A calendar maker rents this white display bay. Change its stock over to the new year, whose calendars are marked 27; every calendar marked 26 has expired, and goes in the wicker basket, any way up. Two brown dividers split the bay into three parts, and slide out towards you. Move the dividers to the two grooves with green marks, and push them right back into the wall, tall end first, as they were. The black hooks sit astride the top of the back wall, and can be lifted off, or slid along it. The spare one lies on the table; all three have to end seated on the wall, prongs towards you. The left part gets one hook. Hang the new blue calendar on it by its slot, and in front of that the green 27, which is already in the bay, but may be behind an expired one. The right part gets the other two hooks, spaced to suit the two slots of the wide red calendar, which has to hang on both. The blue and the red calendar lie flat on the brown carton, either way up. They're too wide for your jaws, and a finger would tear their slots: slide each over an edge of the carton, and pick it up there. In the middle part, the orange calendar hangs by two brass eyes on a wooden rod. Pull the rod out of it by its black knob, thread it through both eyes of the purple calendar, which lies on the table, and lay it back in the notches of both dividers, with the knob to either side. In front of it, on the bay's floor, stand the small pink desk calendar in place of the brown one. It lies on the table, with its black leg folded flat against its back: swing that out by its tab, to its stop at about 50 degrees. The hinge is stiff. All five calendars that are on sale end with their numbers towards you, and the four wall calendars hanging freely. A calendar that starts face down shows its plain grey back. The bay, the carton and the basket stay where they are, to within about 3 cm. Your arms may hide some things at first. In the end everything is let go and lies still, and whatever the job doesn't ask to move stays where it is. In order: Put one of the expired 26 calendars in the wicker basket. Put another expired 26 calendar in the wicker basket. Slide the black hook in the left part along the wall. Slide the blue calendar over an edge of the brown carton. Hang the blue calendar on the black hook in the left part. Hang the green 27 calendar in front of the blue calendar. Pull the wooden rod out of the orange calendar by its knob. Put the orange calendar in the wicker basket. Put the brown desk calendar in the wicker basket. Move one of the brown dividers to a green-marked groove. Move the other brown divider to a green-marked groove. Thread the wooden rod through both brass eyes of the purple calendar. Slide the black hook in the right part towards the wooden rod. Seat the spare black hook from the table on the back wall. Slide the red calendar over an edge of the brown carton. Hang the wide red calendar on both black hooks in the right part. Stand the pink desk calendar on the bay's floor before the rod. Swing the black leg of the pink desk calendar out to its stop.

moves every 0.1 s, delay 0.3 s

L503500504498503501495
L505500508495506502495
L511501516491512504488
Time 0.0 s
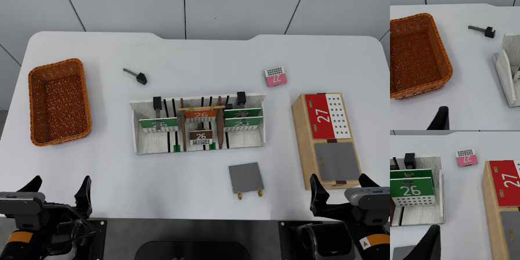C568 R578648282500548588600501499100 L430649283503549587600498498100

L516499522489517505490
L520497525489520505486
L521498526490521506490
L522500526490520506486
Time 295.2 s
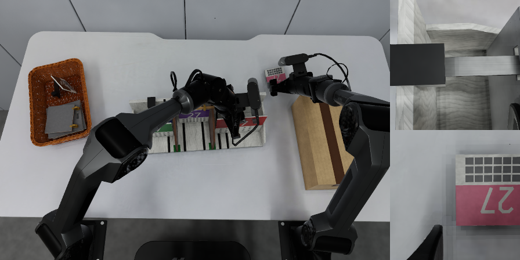C568 R579709379487580559598500521097 L538692336551586503506500400005

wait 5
R499504504 L499500501
R497507507 L499500501
R496511511 L498500502
R496516514 L498500502
R497518514 L498500502
R498518514 L498500502
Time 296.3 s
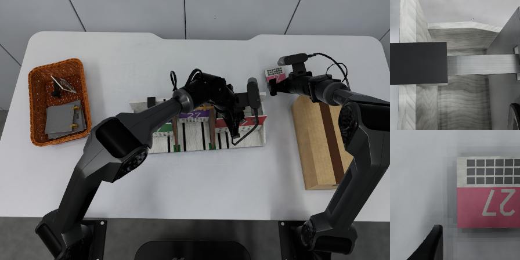C568 R578710380487580559598500521097 L538692336550586503506500400005

R499514511
R499511509
R500508506
R501505505
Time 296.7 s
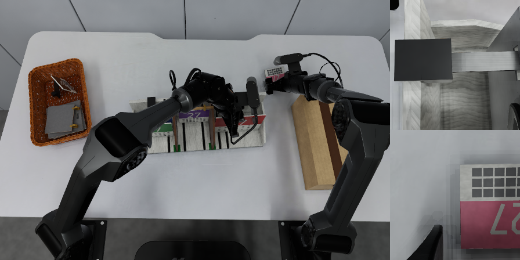C568 R577715384487580558598501521097 L537692337550586504506501400005

R501504503 L500500500499500500515
R501503503 L500500500499500500515
R501503502 L500500500500499500510
R501503502
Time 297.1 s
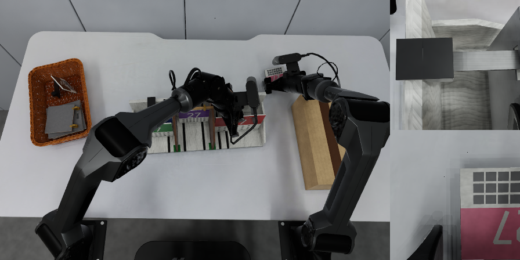C568 R577716385487580558598501521097 L537692337550586503506500400008

R501503502
R500502501
R500501501501499499460
R500500500500499500460
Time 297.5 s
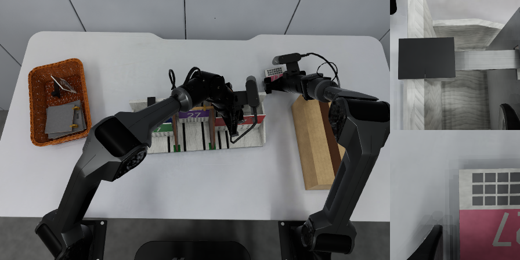C568 R577717385487580558598501520097 L537692337550586503506500400018

R500500500500499500460
R500500500500500501460
R500500500500500500460
R500500499500499500460
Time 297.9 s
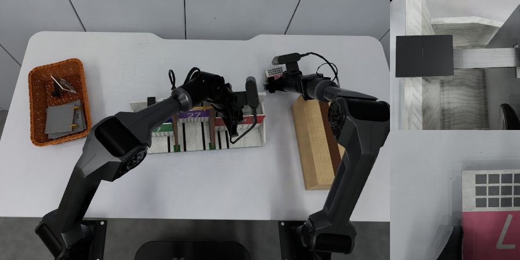C568 R577717385487580559598500521071 L537693337550587503506500400018

L499495501
L497492501
L494487500
L493485499
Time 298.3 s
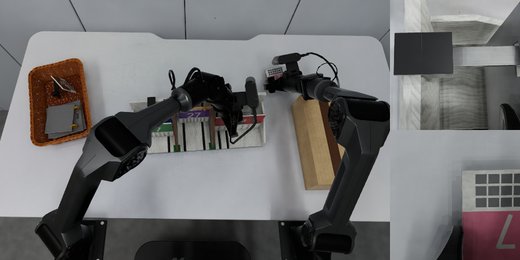C568 R577717385487580559598500522071 L537693337549587503506500400018

L493486499
L493489499
L493491498
L495494497
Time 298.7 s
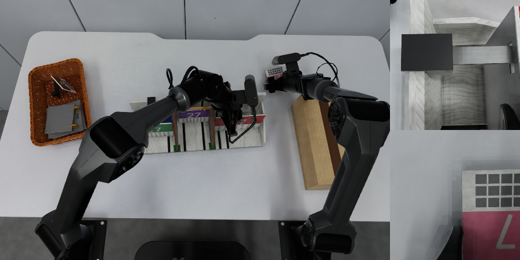C568 R577717385487580559598500521071 L536689337550586504507501400018

L495494496
L494493496
L494493496
L495495497
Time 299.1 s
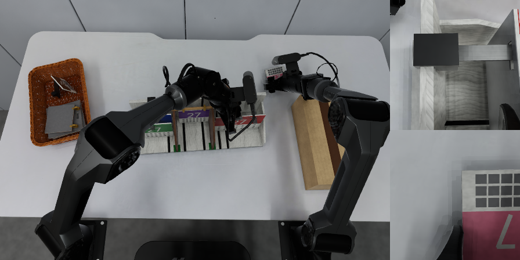C568 R577717385487580559598500521071 L535686337551586505507502400018

L496497497
L497499497
L498499497
L498499497
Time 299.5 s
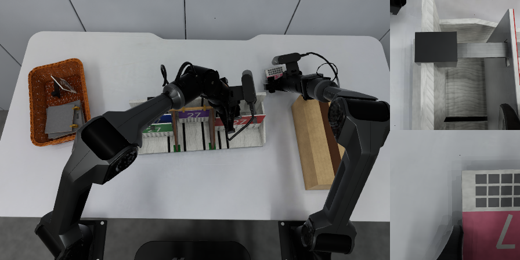C568 R577717385487580559598500521071 L534685337551586505507502400018

L498499497
L498498498
hold
hold
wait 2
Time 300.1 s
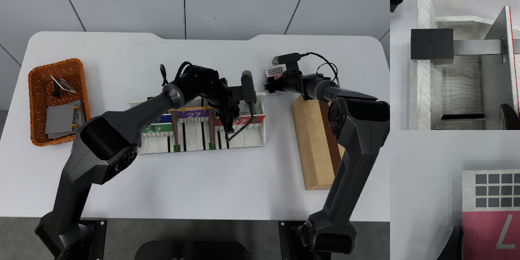C568 R577717385487580559598500521071 L533685336550586504507500400018

R500496500 L495496500502498501500
R500493500 L489493499504495502500
R501484501 L476490498509489504500
R501477502501500499490 L467488501514484504500
R502472503 L464490502518484502506
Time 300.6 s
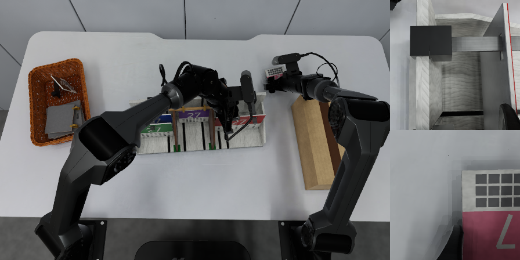C568 R577717385487580559598500521071 L531684336548587505508501400018

R503471503 L464491503519486500506
R503477503 L475494503515491499500
R501472500502500502490 L475494506516494496500
R499465497502500504490 L472494506518495493500
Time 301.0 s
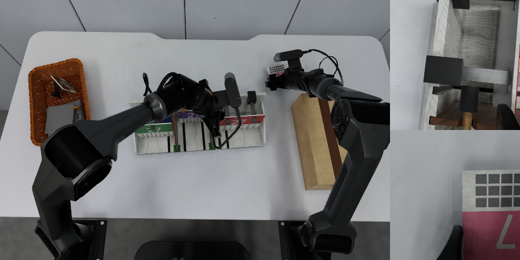C568 R577711385487580558598500521071 L517680336540587527524518405023

R500469498502500503490 L479494506515496494500
R492473492500499507490 L483492508514498492505
R482476485497498510490 L484490509514500490505
R475475481496496512490 L483490508515501488500
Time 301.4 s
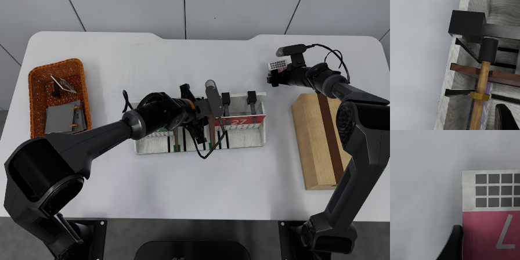C568 R576702384483579559597504522071 L506680336541581543531532410023

R469476482497496514490 L486488507514503487500
R465479483497496514490 L489486506512505486500
R462481483497496514490 L492485504510507485500
R473486489498497510490 L498489501506506489500
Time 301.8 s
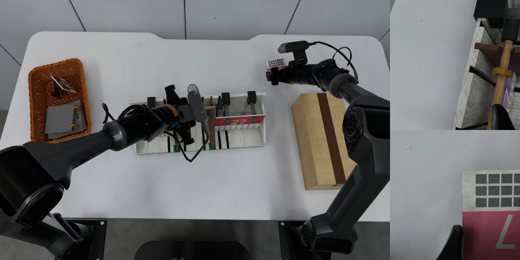C568 R569695378472579555595517525071 L499678338547570554535542416028

R472484488498497510490 L501489499505507488505
R469481487498497511490 L499487499504507487505
R464478484498496514490 L498485498504509485500
R473483489499497510490 L500489497503507489500
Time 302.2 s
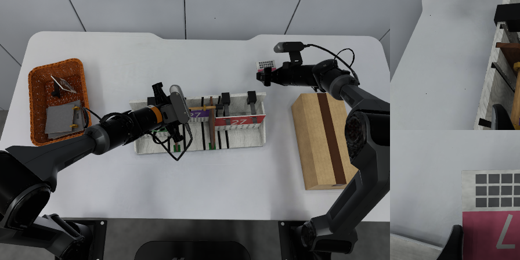C568 R560691374460576551592530527071 L496674340557559557535545418030

R474481488499496510490 L501489496502508488500
R473477486499496512490 L499488496501510487500
R468473483499495514490 L498486495500511485500
R465470481499495515490 L497488493497512485500
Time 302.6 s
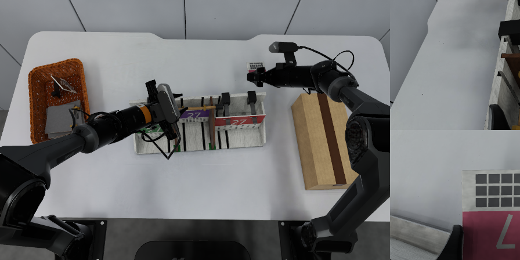C568 R550686370449572548586542529071 L494671341567549555535544418032

R466468480499495515490 L497491493495513486500
R467468479499495515490 L496492493493513487500
R478477486500496511490 L499494495495510490500
R477479485500496510490 L500493497495509491500
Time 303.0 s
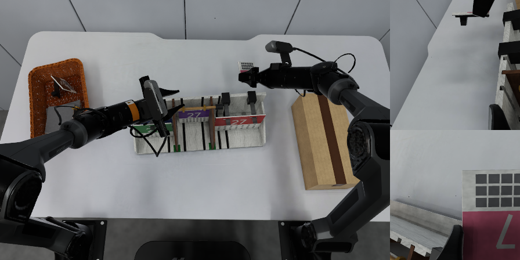C568 R540678364436564544577556531071 L491666340579539547532539414032

R473478482499495511490 L499493499494510491500
R468475477498494514490 L497492500492511490500
R465478473497493514490 L503495501494509492500
R464482472496492514490 L510499501496506494500
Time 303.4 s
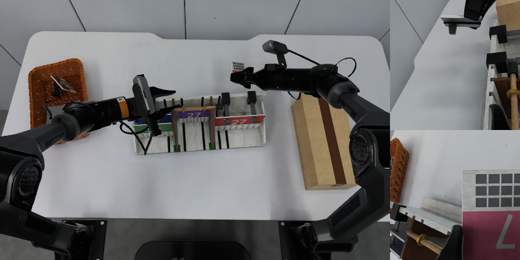C568 R532671359427556540568565533071 L489664340586534538527532409032

R463485471496492513490 L514502502497504496500
R465490472496493511490 L513501500498503497500
R469494474496494509490 L510499499498502497500
R474496478496495508490 L507499499499501497500
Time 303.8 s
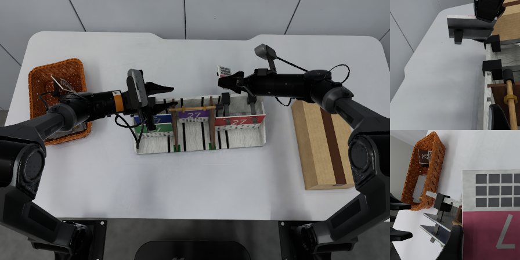C568 R521667350417546531555577534071 L489664341590531531523527407032

R479497482497496506490 L506499500499501497500
R482497485498496505490 L506499500499501497500
R488497491499497504490 L506499500499501497500
R490498492499497503490 L505498500499501497500
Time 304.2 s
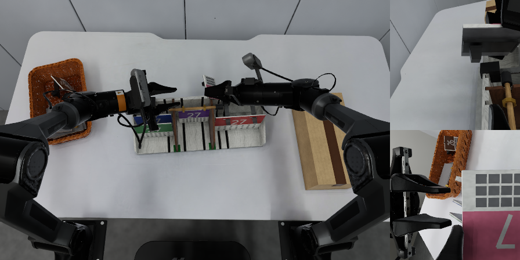C568 R512666343412540525546583532071 L490664341590531530522527406032

R491500492498498503490 L503497500
R491501491498498502490 L502498500
R491502491498498502490
R492502492498498502490
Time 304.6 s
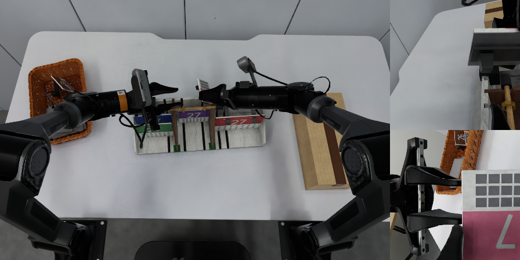C568 R508665340410538522543584532071 L491664341591530529522525406032

R492502492498498502490
R493501493498498502490
R494501495499498502490
R496501497
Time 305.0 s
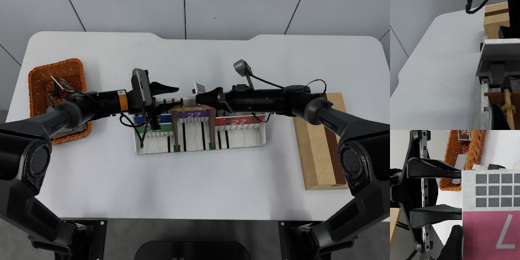C568 R506666338409537521542585531071 L491664341591529529522525406032

R497501498
R497501498
R498501498
R498500498
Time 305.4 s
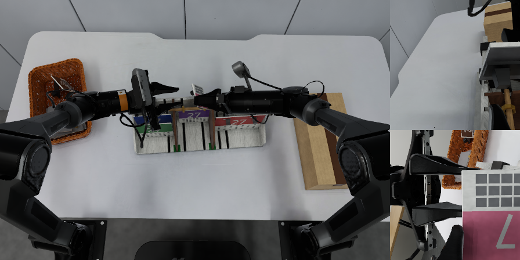C568 R505666337409536520541586531071 L491664341591529529522525406032

hold
hold
hold
hold
